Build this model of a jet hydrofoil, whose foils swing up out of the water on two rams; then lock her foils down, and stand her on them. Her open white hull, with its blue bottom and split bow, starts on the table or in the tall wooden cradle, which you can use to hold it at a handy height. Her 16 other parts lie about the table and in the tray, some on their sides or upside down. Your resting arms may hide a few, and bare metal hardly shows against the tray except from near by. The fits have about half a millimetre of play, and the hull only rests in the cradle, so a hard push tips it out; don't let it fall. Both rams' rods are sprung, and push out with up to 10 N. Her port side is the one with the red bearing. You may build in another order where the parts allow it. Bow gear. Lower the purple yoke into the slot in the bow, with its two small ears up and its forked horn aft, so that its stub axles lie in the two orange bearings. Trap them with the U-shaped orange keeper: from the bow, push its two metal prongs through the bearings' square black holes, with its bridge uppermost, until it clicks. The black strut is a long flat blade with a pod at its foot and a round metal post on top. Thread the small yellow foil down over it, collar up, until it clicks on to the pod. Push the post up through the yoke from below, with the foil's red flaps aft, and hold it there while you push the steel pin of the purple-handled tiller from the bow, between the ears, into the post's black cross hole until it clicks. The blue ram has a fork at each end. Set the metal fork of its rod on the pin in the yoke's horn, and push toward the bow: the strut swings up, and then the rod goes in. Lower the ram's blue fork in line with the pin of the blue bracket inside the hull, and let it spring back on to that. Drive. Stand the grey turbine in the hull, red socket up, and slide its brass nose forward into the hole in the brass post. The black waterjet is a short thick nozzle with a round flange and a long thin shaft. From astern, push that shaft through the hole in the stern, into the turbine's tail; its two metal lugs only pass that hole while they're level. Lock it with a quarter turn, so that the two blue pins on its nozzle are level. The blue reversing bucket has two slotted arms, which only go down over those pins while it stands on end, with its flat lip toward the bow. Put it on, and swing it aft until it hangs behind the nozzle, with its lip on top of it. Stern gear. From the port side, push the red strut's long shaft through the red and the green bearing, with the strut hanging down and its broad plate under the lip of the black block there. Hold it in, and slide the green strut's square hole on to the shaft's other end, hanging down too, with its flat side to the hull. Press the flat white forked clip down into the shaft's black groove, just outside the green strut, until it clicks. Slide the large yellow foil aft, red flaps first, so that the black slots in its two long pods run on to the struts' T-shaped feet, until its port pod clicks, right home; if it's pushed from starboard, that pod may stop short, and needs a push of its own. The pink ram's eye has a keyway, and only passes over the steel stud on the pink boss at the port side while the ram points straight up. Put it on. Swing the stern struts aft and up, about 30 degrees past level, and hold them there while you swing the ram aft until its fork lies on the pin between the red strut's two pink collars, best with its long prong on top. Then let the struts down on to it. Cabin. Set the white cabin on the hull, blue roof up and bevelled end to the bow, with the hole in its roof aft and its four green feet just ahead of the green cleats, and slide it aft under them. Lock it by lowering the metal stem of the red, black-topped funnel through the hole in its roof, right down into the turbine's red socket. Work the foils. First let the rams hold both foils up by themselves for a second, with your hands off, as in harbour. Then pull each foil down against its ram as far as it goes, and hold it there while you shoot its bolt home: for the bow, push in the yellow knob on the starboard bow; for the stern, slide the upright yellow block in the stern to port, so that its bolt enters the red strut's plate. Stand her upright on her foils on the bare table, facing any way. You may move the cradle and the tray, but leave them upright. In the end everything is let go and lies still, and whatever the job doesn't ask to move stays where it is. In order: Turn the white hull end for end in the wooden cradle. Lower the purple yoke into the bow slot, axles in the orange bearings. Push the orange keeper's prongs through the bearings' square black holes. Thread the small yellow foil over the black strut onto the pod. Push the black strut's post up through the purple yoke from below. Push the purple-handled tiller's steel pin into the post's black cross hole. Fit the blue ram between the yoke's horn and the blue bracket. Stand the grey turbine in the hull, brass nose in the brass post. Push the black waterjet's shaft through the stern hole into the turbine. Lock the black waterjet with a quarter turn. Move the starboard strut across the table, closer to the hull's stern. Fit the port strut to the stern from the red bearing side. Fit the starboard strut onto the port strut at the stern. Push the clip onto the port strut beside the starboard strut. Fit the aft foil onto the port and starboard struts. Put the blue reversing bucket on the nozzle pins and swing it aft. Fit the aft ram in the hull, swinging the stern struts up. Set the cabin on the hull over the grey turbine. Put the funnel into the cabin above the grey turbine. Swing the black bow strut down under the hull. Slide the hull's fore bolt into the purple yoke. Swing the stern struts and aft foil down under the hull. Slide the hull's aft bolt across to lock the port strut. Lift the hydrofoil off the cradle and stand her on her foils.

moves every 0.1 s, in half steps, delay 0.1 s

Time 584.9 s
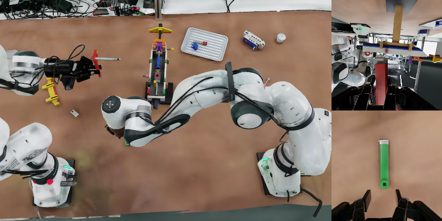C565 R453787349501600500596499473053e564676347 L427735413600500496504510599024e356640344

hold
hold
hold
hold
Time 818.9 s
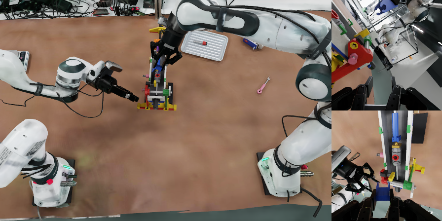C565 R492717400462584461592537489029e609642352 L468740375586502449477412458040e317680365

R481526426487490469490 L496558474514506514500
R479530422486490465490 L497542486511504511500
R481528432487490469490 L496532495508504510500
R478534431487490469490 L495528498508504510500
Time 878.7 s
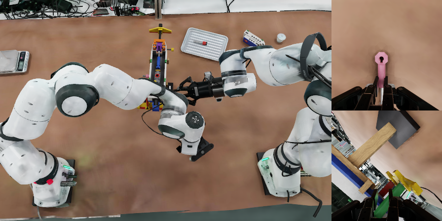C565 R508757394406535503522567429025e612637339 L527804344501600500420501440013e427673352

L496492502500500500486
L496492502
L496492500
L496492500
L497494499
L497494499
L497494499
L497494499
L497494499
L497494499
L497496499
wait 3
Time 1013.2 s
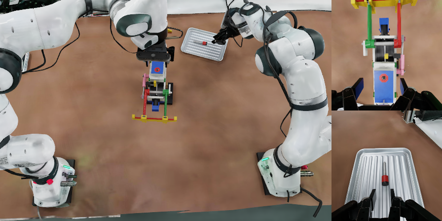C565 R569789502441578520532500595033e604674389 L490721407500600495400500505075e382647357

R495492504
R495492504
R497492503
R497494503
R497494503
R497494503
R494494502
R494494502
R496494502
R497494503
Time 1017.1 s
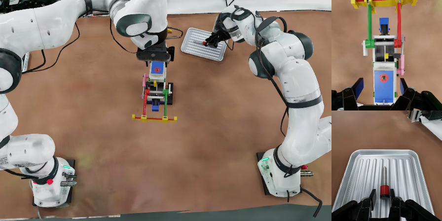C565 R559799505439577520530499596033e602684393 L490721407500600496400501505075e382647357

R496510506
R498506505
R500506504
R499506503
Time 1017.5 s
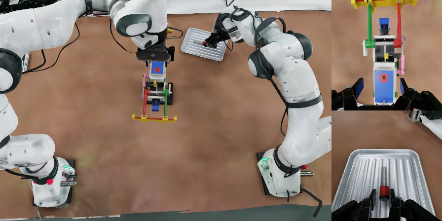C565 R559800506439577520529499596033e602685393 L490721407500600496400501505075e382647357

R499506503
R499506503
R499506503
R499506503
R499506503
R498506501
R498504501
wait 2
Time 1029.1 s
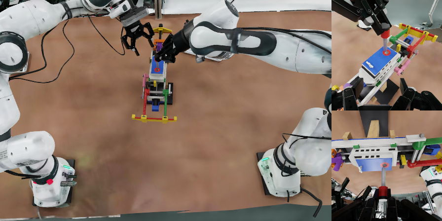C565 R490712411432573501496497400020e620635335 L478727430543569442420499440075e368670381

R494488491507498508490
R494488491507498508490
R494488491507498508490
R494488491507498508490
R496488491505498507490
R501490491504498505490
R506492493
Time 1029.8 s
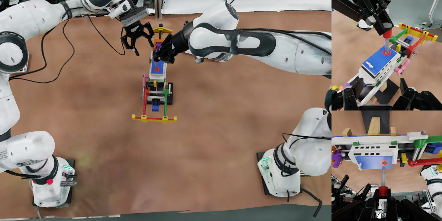C565 R489711411430572502496499400020e620635335 L478727430543569442420499440075e368670381

R507492495
R507492495
R507490495
R507490495
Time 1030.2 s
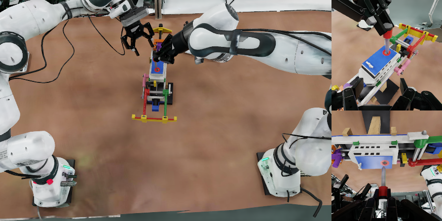C565 R489711411430571502496500400020e620634335 L478727430543569442420499440075e368670381

R507490495
R507490495
R507490495
R507490495
R507492495
R505496496
R503498497
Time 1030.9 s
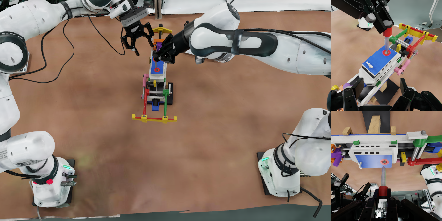C565 R490710410429571502497500400020e621634334 L478727430543569442420499440075e368670381

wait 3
R499504503
R499504503
R499504503
R501506502497500499490
R501508502
R503510503
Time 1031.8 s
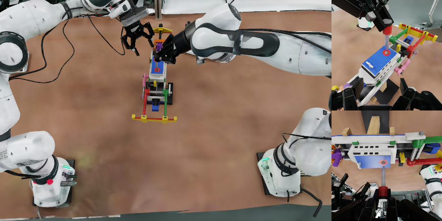C565 R490710409429571502497500400020e622634334 L478727430543569442420499440075e368670381

R502510504
R502510504
R500508504
R500506504
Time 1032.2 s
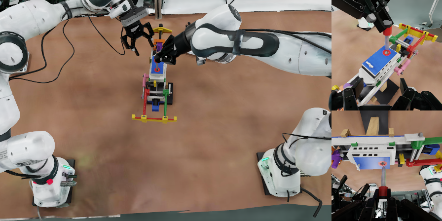C565 R490711409429571502497499400020e622634334 L478727430543569442420499440075e368670381

R500504506
R499504507
R499504507
R499504507
R499504507
R499504507
R499504507
R499504507
R498504505
R498504505
R497504503
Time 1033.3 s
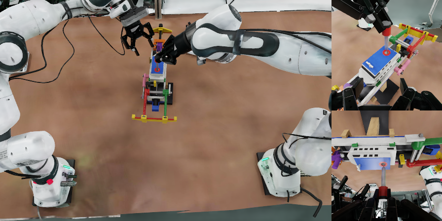C565 R491711409429571502497499400020e622634334 L478727430543569442420499440075e368670381

R496504502
R496504502
R496504502
R496504502
R496502502
R496500502
R496498502
R496498502
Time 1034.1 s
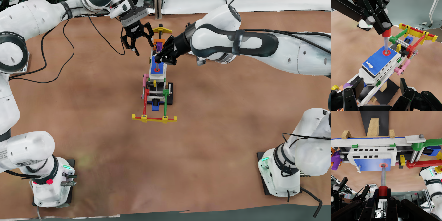C565 R491712410430571502497499400020e622634334 L478727430543569442420499440075e368670381

R496496502
R496496502
R496496502
R496496502
R496498502
R496502502
R496504502
R498506501
R498508501
R499506503
R499508503
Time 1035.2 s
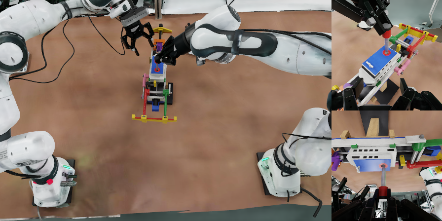C565 R491713409430571501497499400020e621634334 L478727430543569442420499440075e368670381

R499508503
R499508503
R499508503
R501506502
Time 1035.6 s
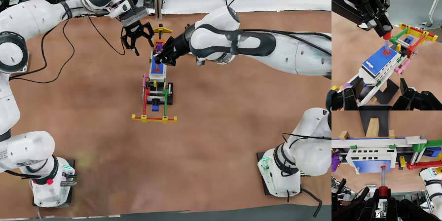C565 R490714409430571501497498400020e621634335 L478727430543569442420499440075e368670381

R501506502
R501506502
R501508502
R501510502
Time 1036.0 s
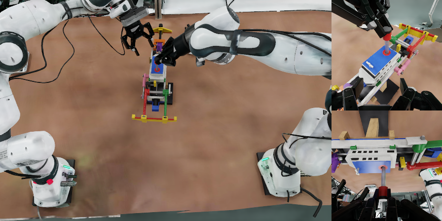C565 R490714409429571501497498400020e620634335 L478727430543569442420499440075e368670381

R501512502
R501510502
R500510500
R500508500
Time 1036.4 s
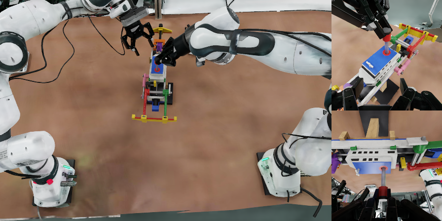C565 R490715410429571501497498400020e620635335 L478727430543569442420499440075e368670381

R500506500
R500506500
R500506500
R500506500
R500506500
R500506500
R500506500
R500504500
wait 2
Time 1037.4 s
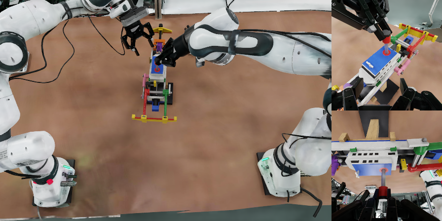C565 R490716410430571501497498400020e619635335 L478727430543569442420499440075e368670381

R501496497
R500496496
R500496496
R500496496
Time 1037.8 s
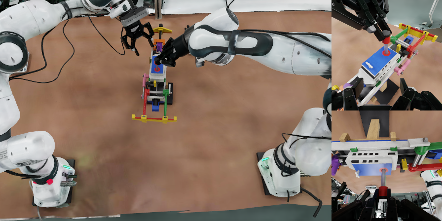C565 R490716410430571501497499400020e619635335 L478727430543569442420499440075e368670381

R502498495
R502498495
R502498495
R502498495
R502498495
R502498495
R502496495
R502496495
R502496495
R502504495
R502512495
R502518495
R500522496
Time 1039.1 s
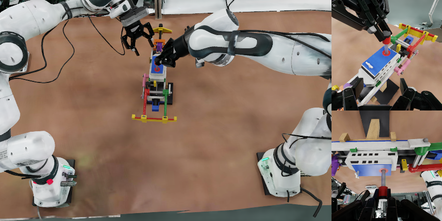C565 R490717410429571502497499400020e619635335 L478727430543569442420499440075e368670381

R500526496
R499528498
R499534498
R497536499
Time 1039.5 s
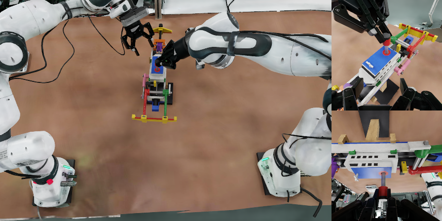C565 R491719410429570502496499400020e619635335 L478727430543569442420499440075e368670381

R497536499
R497532499
R499530498
R499526498
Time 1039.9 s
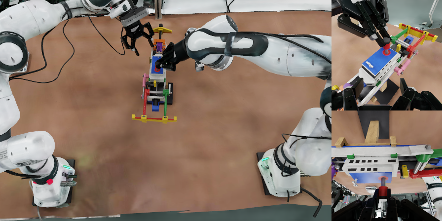C565 R491723410429570502496499400020e617635336 L478727430543569442420499440075e368670381

R499526498
R499526498
R499526498
R499528498
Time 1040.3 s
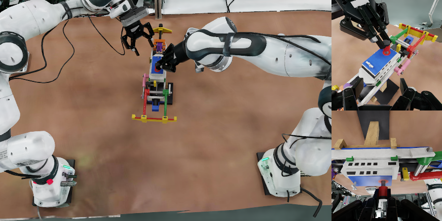C565 R491724410429570502496499400020e616635336 L478727430543569442420499440075e368670381

R499528498
R499528498
R499524498
R499520498
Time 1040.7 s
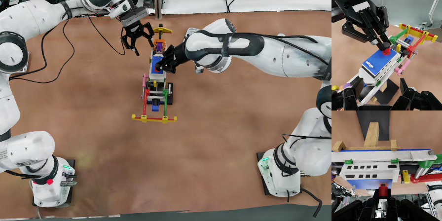C565 R491727410429570502496499400020e616636336 L478727430543569442420499440075e368670381

R499516498
R499514498
R499512498
R499510498
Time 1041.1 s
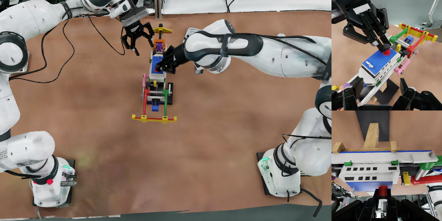C565 R491728410429570502496499400020e615636336 L478727430543569442420499440075e368670381

R499508498
R499506498
R499506498
R499506498
R499506498
R499506498
R499506498
R497508499
R497512499
R498514501
R498516501
R498518501
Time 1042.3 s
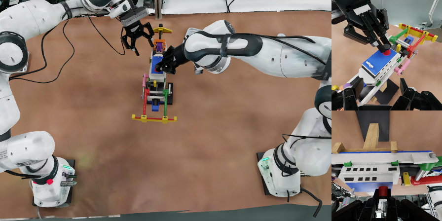C565 R491728410429570502496499400020e615636337 L478727430543569442420499440075e368670381

R498522501
R498522501
R498522501
R498522501
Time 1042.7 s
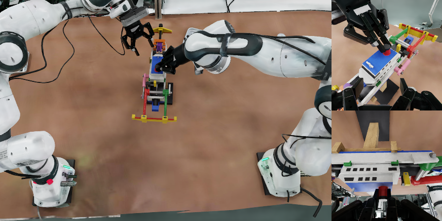C565 R490728410429570502497499400020e615636337 L478727430543569442420499440075e368670381

R498522501
R498522501
R498522501
R498522501
R498522501
R498514501499500498514 L500474515495492493460
R498506501499500498514 L499448530492482486460
R498500501500500500514 L500432537490478480460
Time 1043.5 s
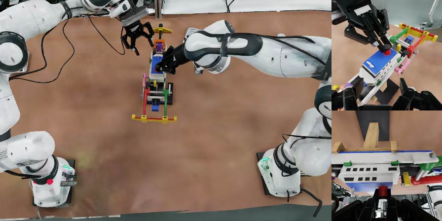C565 R490728410429570502497499400022e615636337 L478726431544569442421499439067e368670381

R498498501500500500508 L500418543486472476460
R498488505 L504410546485468474460
R498488505 L506414541486470476466
R498488505 L507414545485468474481
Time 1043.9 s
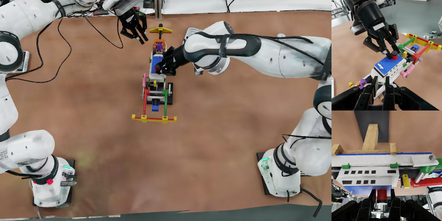C565 R491730409429571502497499400034e614636337 L477716437557561445429503430012e364670380

R498488505 L511414547483466470495
R498488505 L511430539485470474500
R519468505499502503500 L507452534486472476500
R542448507497502503500 L508470529486472476500
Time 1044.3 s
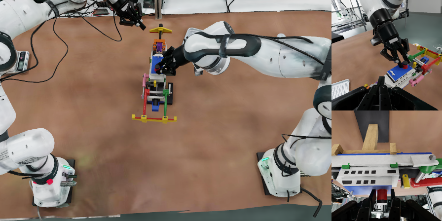C565 R491730409429571502497499400034e615636337 L477705445571551451440507420000e359669380

R563430507495504504500 L508480531483470474500
R578438516480508510500 L506504536482466471500
R585454517467512515500 L505526543480462467500
R576480521459516517500 L502552542481464464500
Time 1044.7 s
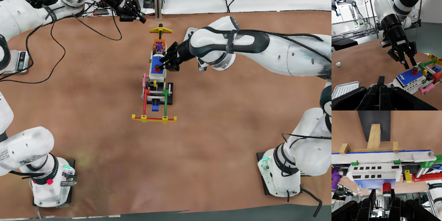C565 R495724412427569501495496400034e619635336 L478703452582540460453508412000e354671380

R560498525457518517500 L502570538483466464500
R540506518465514514500 L502566527487470469500
R529508518467512515500 L502566527487470469500
R524512522467512515500 L502564527487470469500e441574513
